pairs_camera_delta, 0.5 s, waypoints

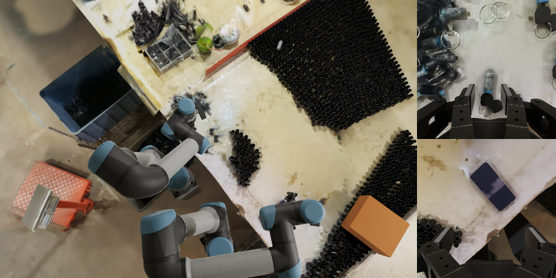R 324 299 1112, -1 25 97, -14 96 -25, 85. L -101 -82 1466, 0 23 97, 43 88 -21, 33. Camera 1457, 0 -23 -97

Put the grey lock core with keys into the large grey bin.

L: position x=+1 y=+7 z=+26 rotation rx=+0.0 ry=+1.1 rz=+4.5 grip=-9
